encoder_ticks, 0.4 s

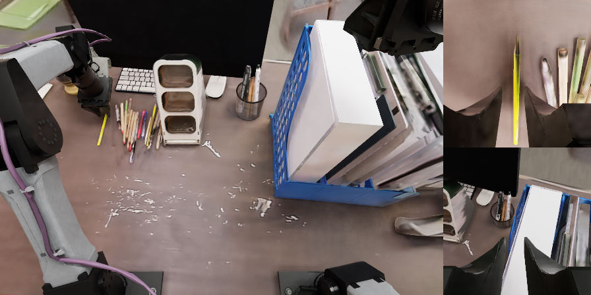R joints 10 65 89 -44 0 0, 318 -173 405, 93 17 -34, 18 -98 0, 20. L joints 14 135 110 -47 -5 12, 477 373 18, 28 16 -95, 6 -99 -15, 25. Camera 55 -1 557, 48 0 -88, 0 -100 0
2164,2784,3062,1545,2052,2046,20,2207,3589,3301,1517,1992,2189,25

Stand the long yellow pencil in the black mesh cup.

2164,2784,3062,1545,2052,2046,21,2206,3587,3281,1517,1995,2194,0
